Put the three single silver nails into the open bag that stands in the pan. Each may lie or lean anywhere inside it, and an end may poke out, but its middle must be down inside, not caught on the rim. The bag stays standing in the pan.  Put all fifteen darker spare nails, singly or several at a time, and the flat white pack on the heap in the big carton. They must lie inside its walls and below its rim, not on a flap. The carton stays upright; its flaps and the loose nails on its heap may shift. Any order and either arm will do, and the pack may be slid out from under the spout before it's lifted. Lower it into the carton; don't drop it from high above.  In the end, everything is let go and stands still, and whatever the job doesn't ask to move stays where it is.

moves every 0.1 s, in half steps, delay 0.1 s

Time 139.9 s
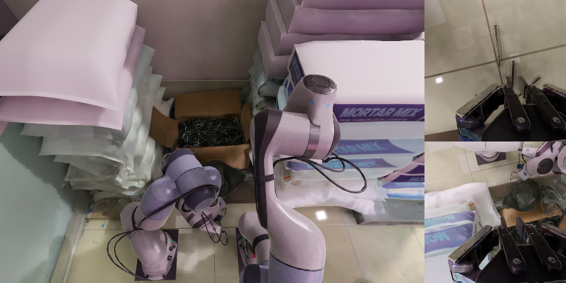C557 R557668347501600509401500515024e546666247 L501840331500600498402500520019e483671325

L499506509
L498500511
L498498511
L497498508
L498498506
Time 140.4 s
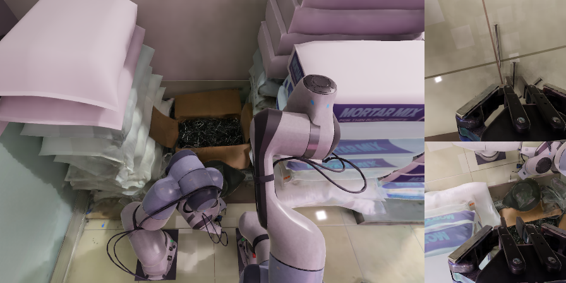C557 R557668347501600510401500515024e546666247 L501841332500600499402500519019e485673325

hold
hold
hold
hold
hold
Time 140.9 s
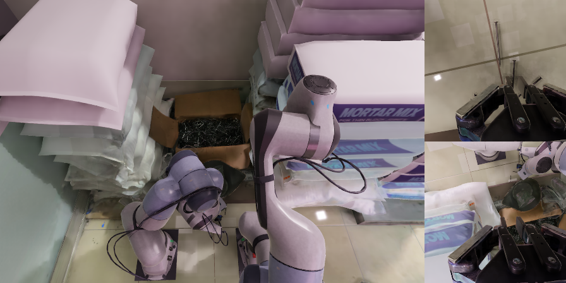C557 R557668347501600510401500515024e546667247 L501841332500600500402500518019e486673324

hold
L497504501
L497510501
L497512501
L497514501
L500514500
L502514501
